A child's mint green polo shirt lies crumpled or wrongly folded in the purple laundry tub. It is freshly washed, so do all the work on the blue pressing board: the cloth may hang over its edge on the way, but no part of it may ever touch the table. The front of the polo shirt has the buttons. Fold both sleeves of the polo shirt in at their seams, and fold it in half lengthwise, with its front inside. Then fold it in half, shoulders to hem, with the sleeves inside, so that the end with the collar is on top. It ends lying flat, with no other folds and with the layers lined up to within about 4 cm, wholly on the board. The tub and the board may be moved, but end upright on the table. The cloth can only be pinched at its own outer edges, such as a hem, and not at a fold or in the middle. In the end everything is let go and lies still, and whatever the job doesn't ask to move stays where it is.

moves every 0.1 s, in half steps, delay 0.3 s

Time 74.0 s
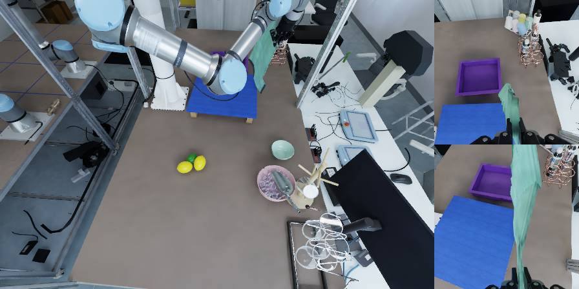C555 R581628510491594534599504517013 L575587561505592538599501487012

R506464463478518498490 L537524490482504504490
R505468469480516498490 L531520491484502504490
R505468467480516498490 L533522490484502504490
R505468467480516498490 L533522490484502504490
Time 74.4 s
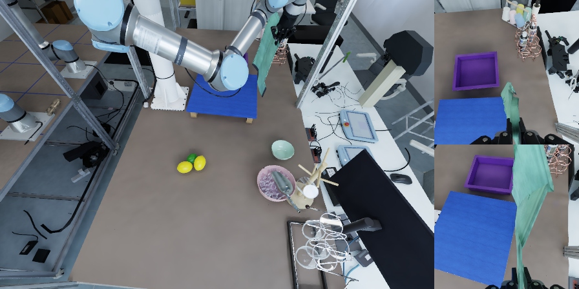C555 R582624507493596526599504511013 L579590560504595532599500486012

R506466465480516498490 L535524490484502502490
R506464463478516498490 L537524488482504502490
R507470467480514498490 L531520491486502501490
R505470467480514500490 L531520491486502501490
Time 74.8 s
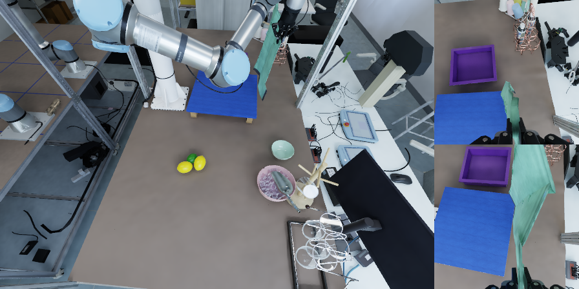C555 R582621503495598518600504504013 L583593559503596526599501485012

R505472469482514500490 L529520491486502503490
R505472471482514500490 L529520491486502503490
R505472471482514498490 L529518493486502503490
R505474473484512498490 L527518493486502501490
